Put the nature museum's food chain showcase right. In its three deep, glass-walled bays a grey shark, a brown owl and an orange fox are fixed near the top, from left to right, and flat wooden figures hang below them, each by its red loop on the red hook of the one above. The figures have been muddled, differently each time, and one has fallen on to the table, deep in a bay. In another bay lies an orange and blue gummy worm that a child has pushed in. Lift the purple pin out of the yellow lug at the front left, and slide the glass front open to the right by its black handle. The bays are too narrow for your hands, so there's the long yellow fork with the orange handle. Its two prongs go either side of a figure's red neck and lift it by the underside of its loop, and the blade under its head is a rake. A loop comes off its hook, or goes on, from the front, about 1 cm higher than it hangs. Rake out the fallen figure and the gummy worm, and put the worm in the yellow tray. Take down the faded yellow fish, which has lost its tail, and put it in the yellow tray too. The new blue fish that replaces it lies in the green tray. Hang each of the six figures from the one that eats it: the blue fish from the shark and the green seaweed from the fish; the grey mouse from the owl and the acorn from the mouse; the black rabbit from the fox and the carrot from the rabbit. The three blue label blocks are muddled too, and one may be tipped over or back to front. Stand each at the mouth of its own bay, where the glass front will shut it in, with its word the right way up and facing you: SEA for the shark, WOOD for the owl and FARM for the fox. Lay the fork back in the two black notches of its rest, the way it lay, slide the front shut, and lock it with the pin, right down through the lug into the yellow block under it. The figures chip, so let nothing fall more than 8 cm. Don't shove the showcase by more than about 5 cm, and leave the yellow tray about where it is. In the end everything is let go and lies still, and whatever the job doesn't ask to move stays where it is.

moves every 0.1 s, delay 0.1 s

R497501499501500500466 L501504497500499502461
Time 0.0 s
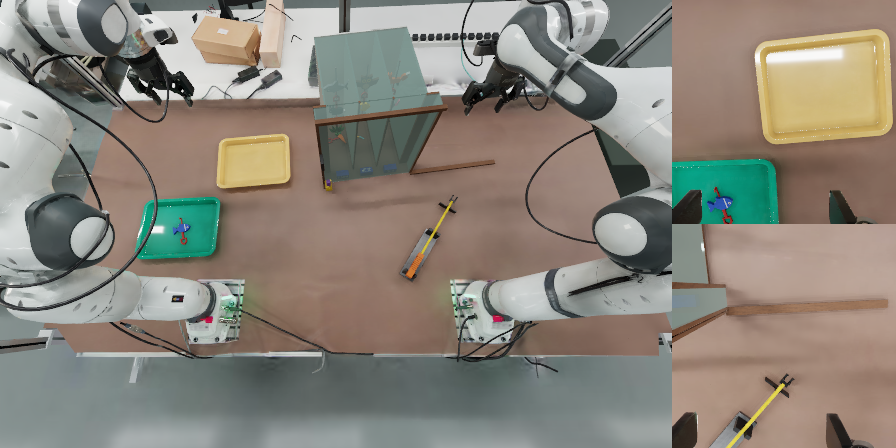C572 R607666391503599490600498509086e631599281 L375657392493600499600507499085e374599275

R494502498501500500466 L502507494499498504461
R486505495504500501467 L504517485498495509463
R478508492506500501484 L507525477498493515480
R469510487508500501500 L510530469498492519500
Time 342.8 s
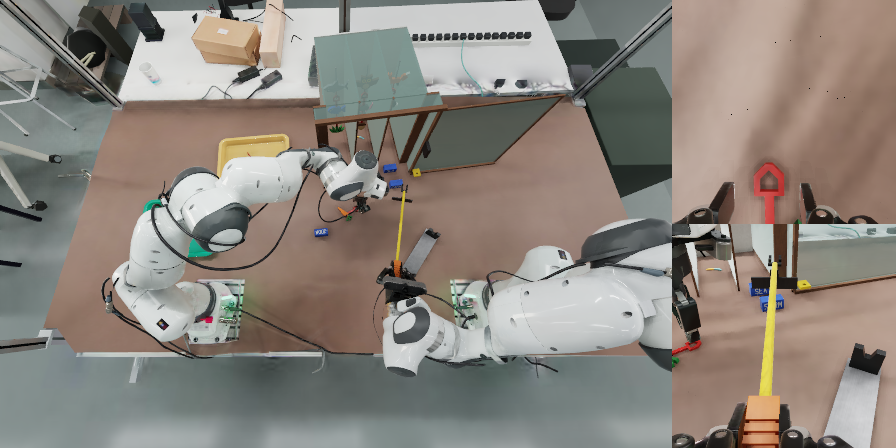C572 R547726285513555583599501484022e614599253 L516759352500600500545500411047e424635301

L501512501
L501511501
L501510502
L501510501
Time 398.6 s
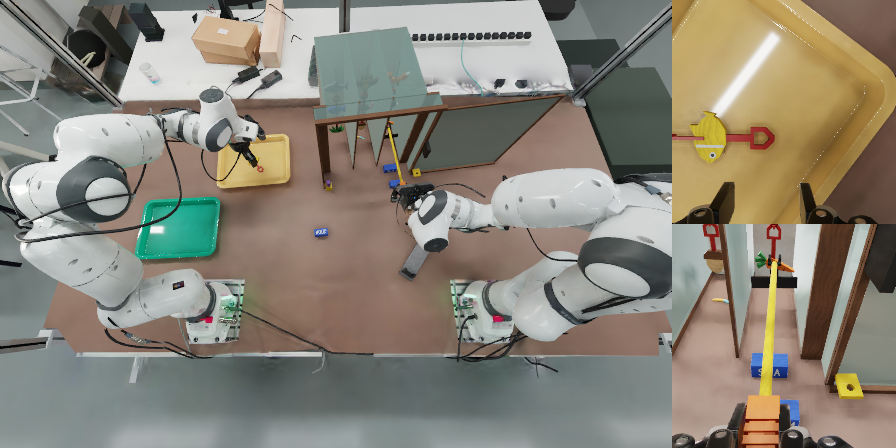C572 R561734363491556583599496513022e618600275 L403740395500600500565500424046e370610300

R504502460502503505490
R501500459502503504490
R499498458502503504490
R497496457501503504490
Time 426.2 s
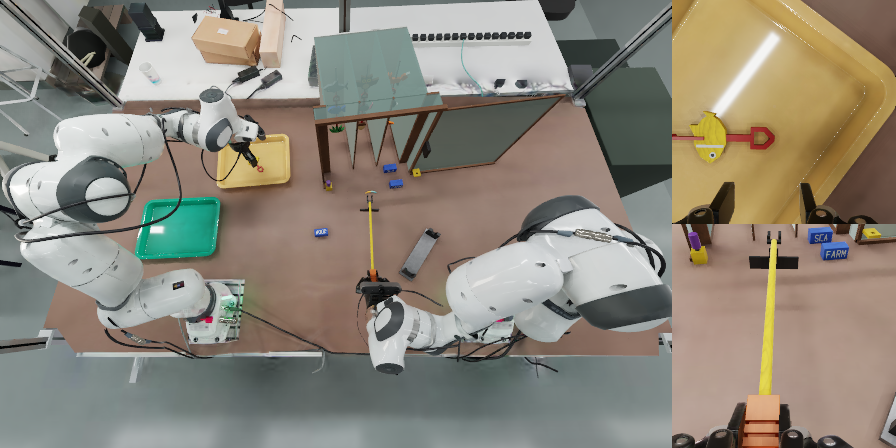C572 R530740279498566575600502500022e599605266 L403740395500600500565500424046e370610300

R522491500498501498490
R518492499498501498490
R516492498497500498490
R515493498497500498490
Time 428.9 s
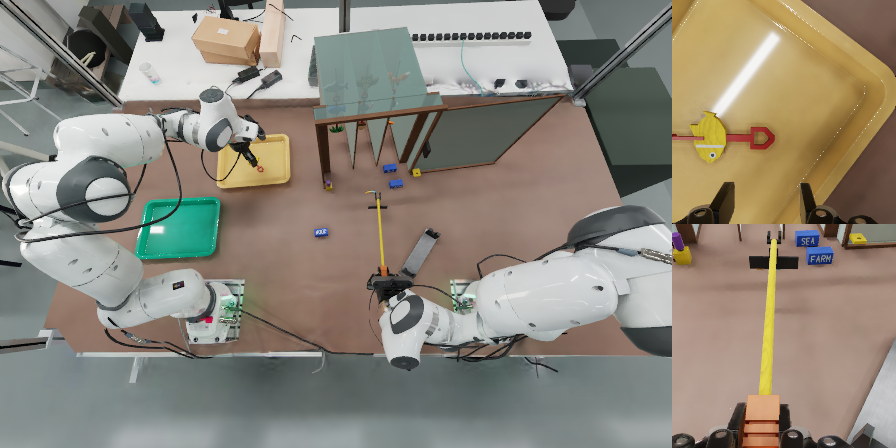C572 R537738284498569572600499503022e611599259 L403740395500600500565500424046e370610300

R510498543503492501490
R510497544503490502490
R510498547502489502490
R508503548502491501490
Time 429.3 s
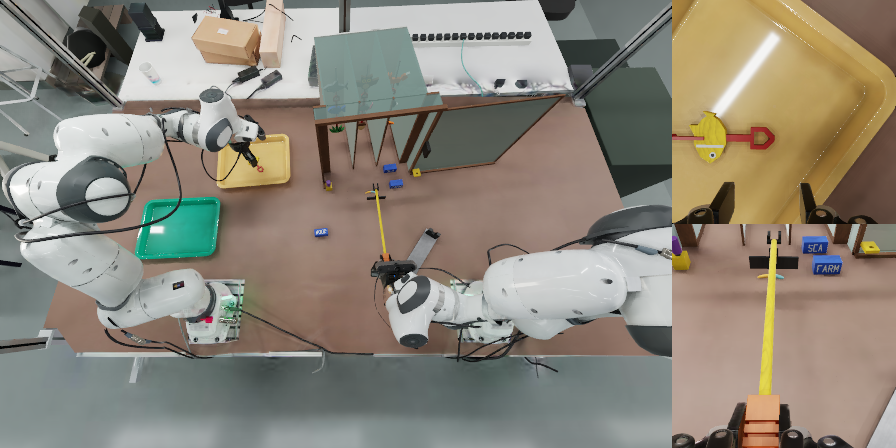C572 R541739297493569572600500510022e615598258 L403740395500600500565500424046e370610300

R505507547502494501490
R499513543502496501490
R495519539
R494521525
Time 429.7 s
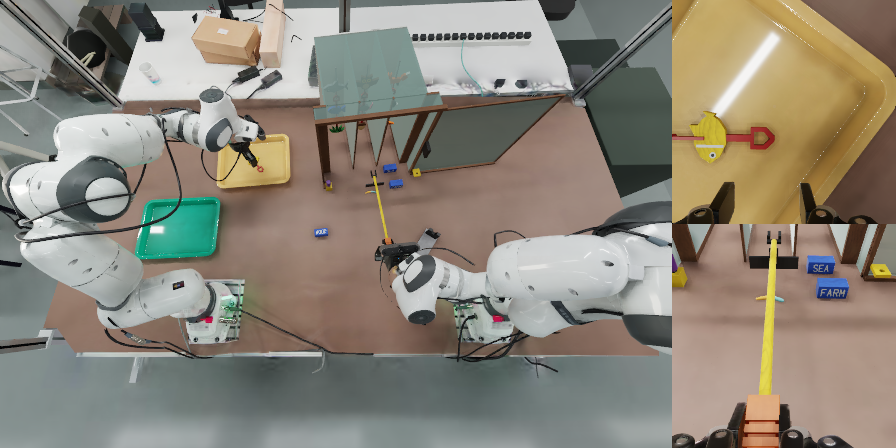C572 R543738311490566574599498514022e616598261 L403740395500600500565500424046e370610300

R491526520
R487527518497499502490
R485525518498499502490
R486526516
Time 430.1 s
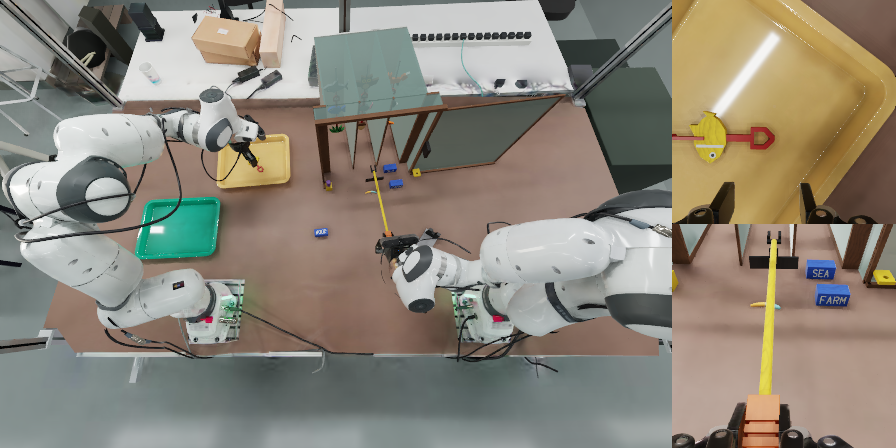C572 R544742317490567574599498515022e614599266 L403740395500600500565500424046e370610300

R487527513
R488525510
R489523508
R489522507
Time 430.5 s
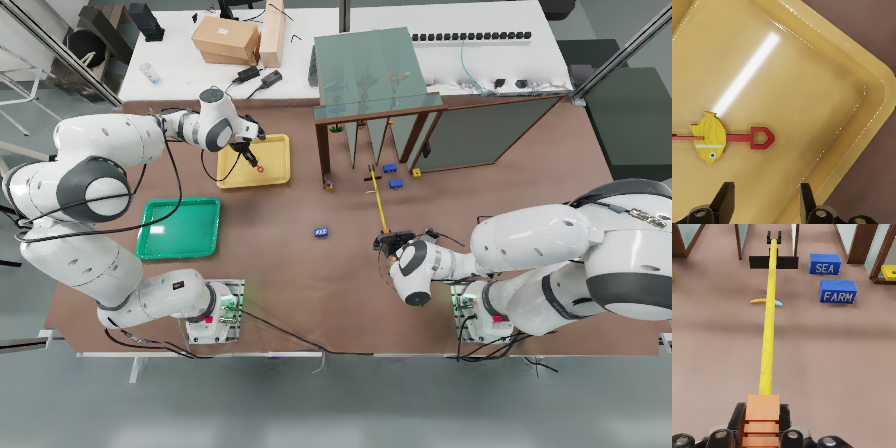C572 R543746319490568573599497515022e611601271 L403740395500600500565500424046e370610300

R489521508500500503490
R490520508500500503490
R492518506500501503490
R494516503500501503490
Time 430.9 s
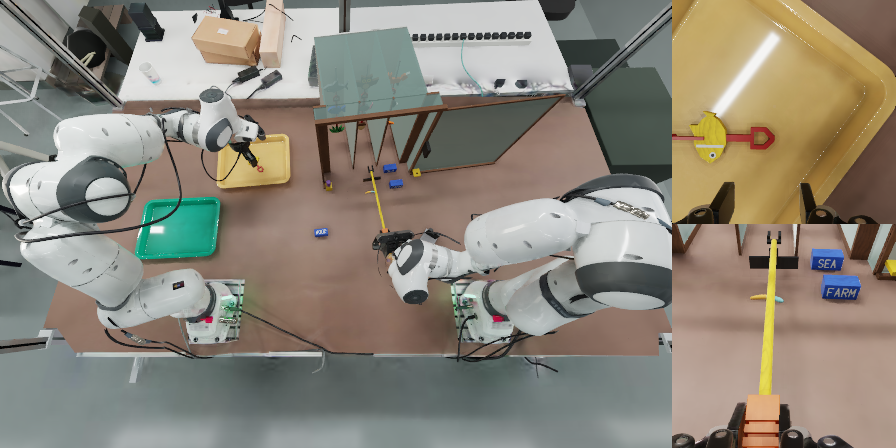C572 R542748321490568573599498515022e609602274 L403740395500600500565500424046e370610300

R494514502
R493512503
R493511503
R493511503
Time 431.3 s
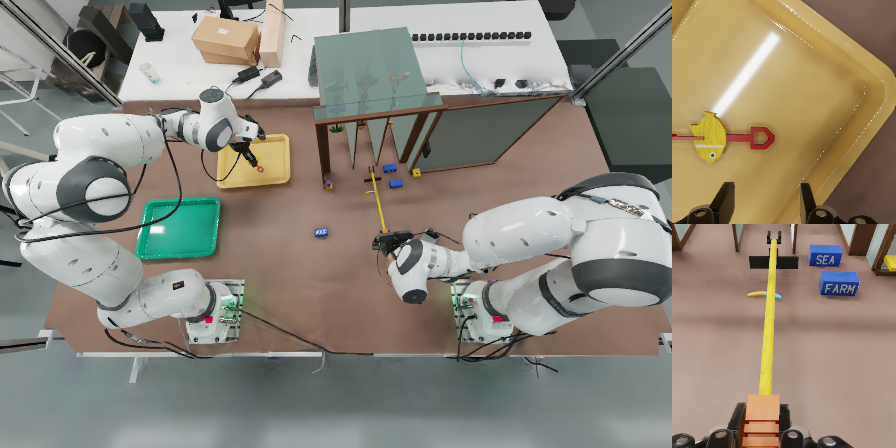C572 R543749320491568573599498514022e608603276 L403740395500600500565500424046e370610300

R493511503
R493511503
R493511502
R494510501
R496508500
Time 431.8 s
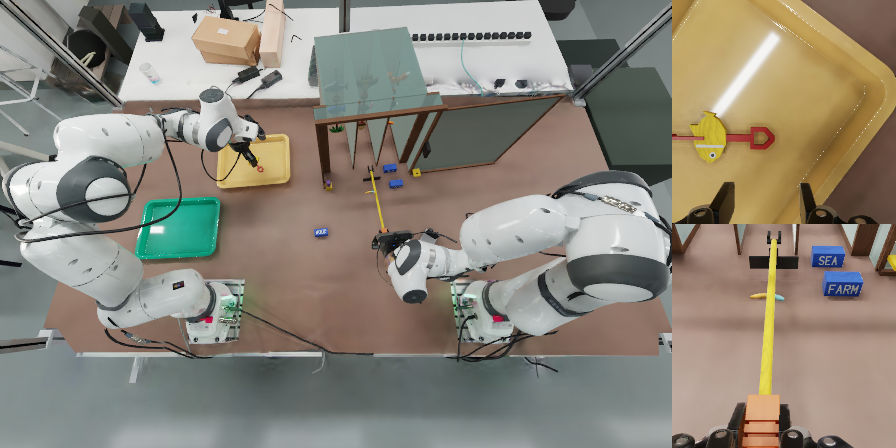C572 R541751321489567573599500514022e607604278 L403740395500600500565500424046e370610300

R498504500
hold
R500497499
R501495499
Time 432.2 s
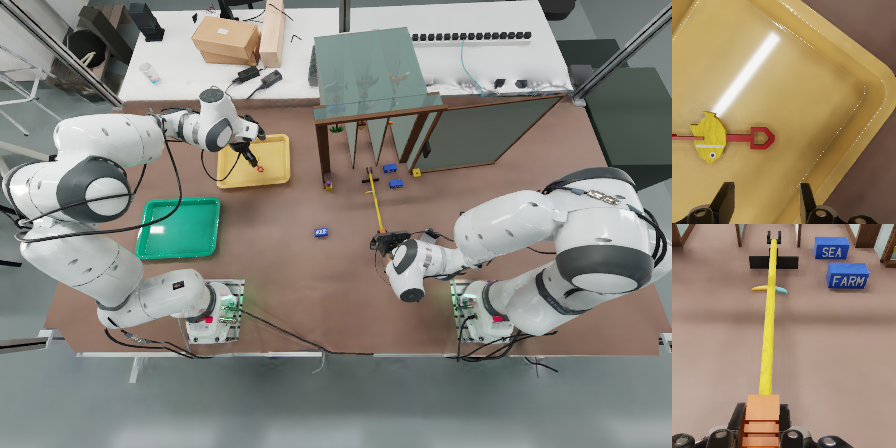C572 R541753321490568572599500514022e605605280 L403740395500600500565500424046e370610300

R501495499
R501495499
R501495499
R501495500
R501495500
R502495501
R502496501
R502497500
R503498499
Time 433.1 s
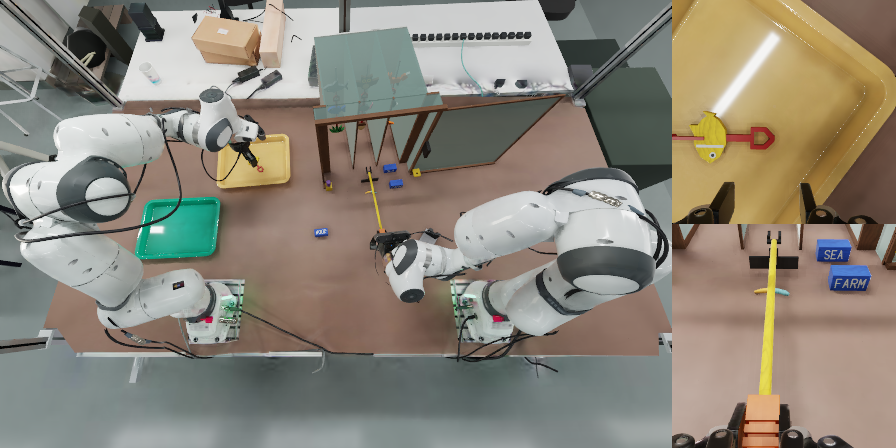C572 R540752322489568573599501514022e605605279 L403740395500600500565500424046e370610300

R504499499
R504500499
R503500499
hold
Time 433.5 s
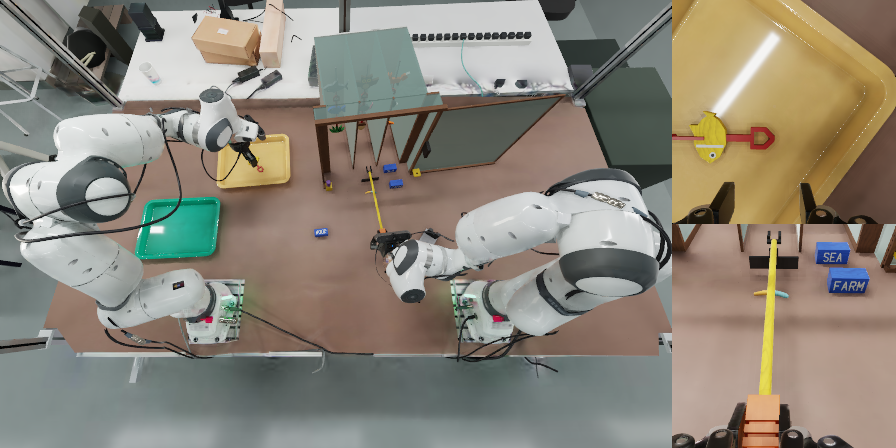C572 R541752321489567573599500515022e606605279 L403740395500600500565500424046e370610300

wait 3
R500503498
R500505498
R500508497
R500511496
R502512492
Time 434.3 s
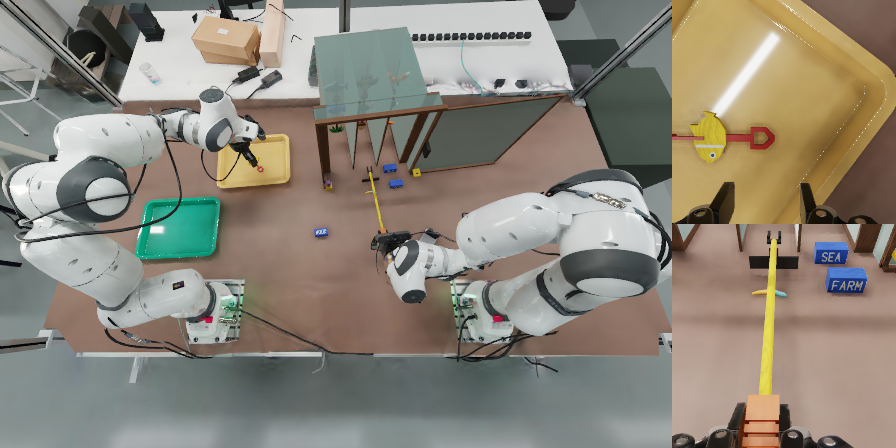C572 R541752321489567573599500515022e606604278 L403740395500600500565500424046e370610300

R504513489
R505513487500501499490
R505512486
R506511482
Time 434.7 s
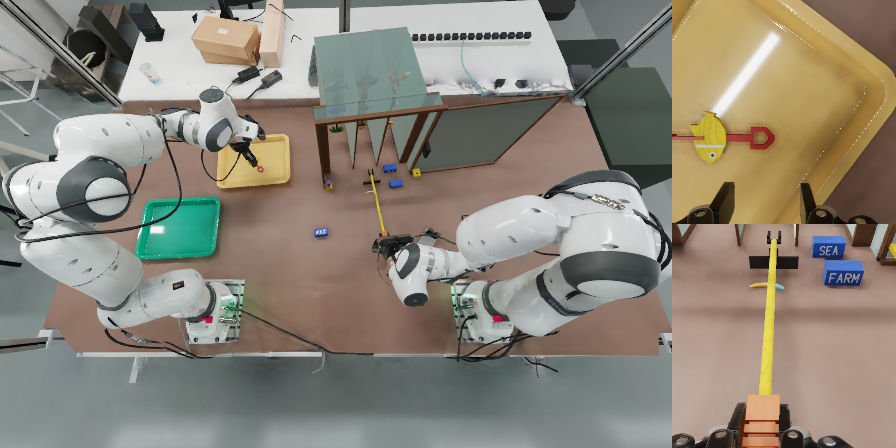C572 R543753318489567573599501515022e605604278 L403740395500600500565500424046e370610300

R507511478499502499490
R504510471499503499490
R499509467499504499490
R491508464499505499490
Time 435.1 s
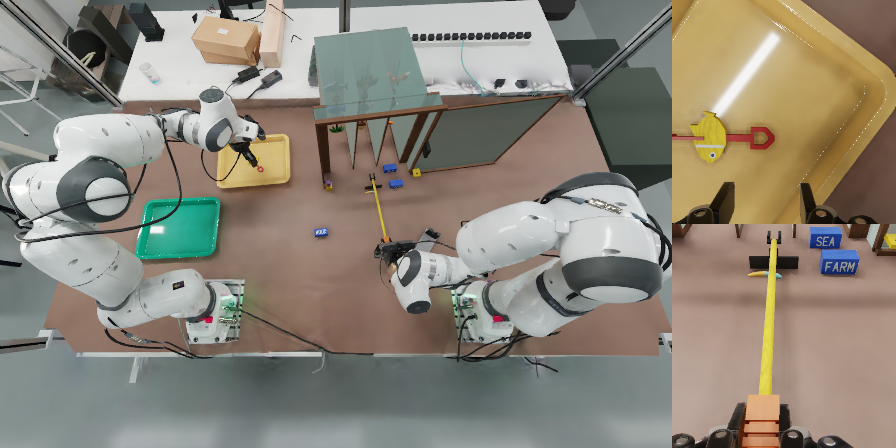C572 R544754312489568573599501514022e604604276 L403740395500600500565500424046e370610300

R485509464499506499490
R480510464498506499490
R475512465498507498490
R474515465497507498490e467523520
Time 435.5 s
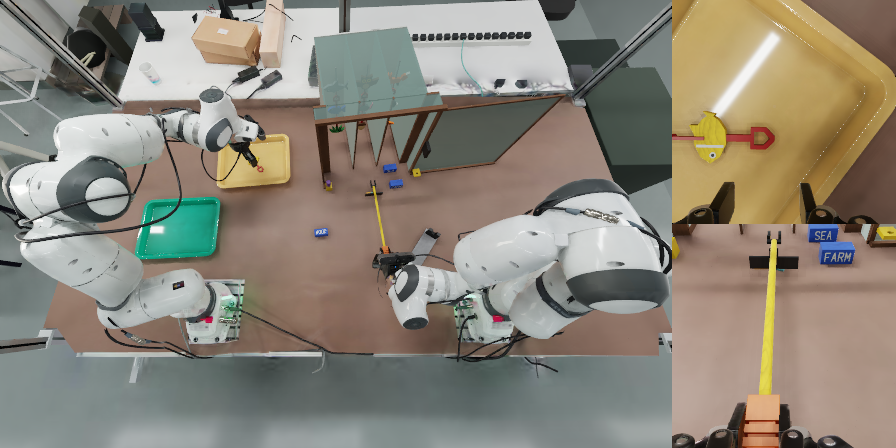C572 R541753301491567574599502511022e601605274 L403740395500600500565500424046e370610300

R474517464497508498490
R475519463496508497490
R475519463496509497490
R475518462496509497490
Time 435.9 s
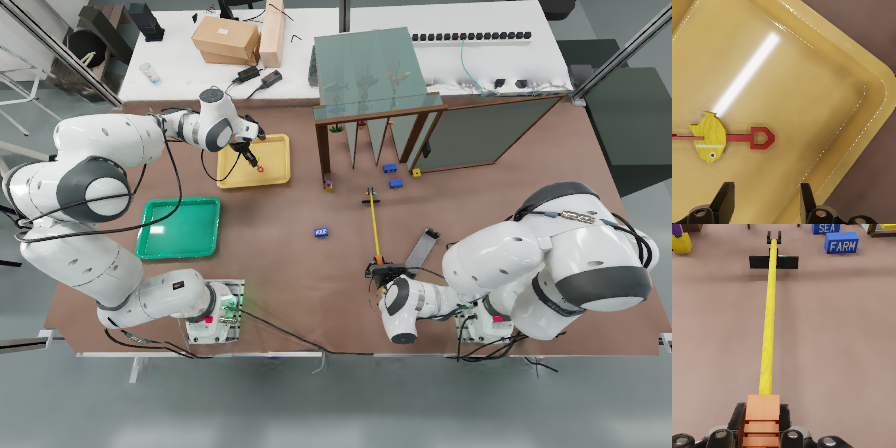C572 R535753293493567574600502507022e597608274 L403740395500600500565500424046e370610300

R476517462496509497490
R478514464497508497490
R479510466497507497490
R484494476498506497490e486509496
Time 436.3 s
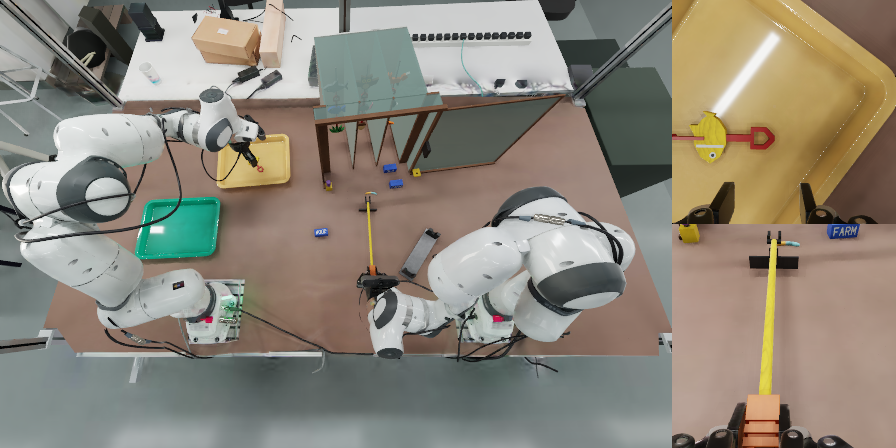C572 R528753284497568574600503502022e590612274 L403740395500600500565500424046e370610300

R488479485499505496490e501497491
R496467492500503496490
R502457496501501496490
R512461500501501496490
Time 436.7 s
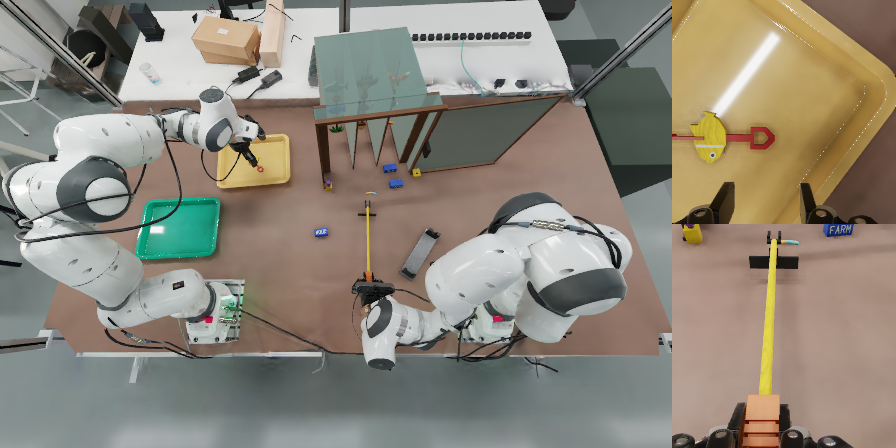C572 R524747278500568573600503497022e591610271 L403740395500600500565500424046e370610300

R521469504501500497490
R527481507501500496490
R527490507500500496490
R523494505498500496490
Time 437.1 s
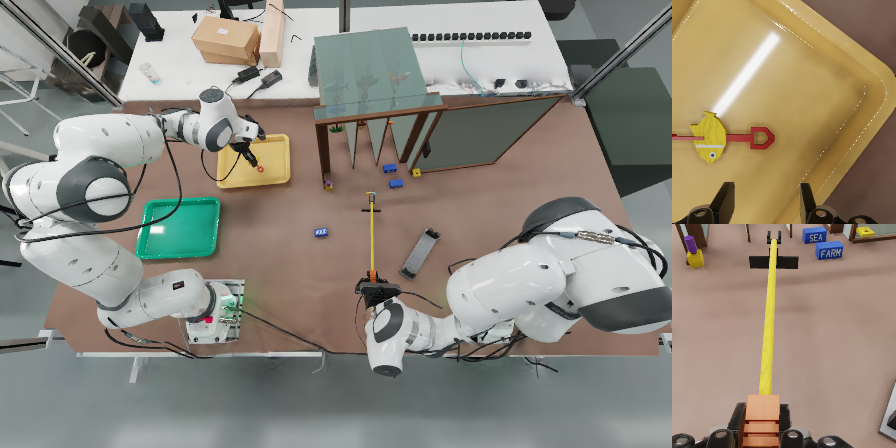C572 R528739278500566575600503497022e599605266 L403740395500600500565500424046e370610300

R517496503497500496490
R513495502497500496490
R511495501498499497490
R510495500498499497490
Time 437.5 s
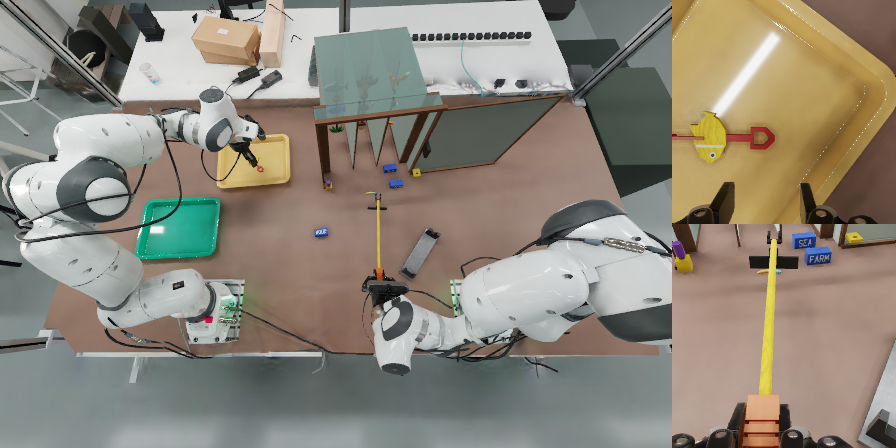C572 R534737280501566575600503497022e604602263 L403740395500600500565500424046e370610300

R506497500498499497490
R501498501498499497490
R499499501497499497490
R499500500497500496490
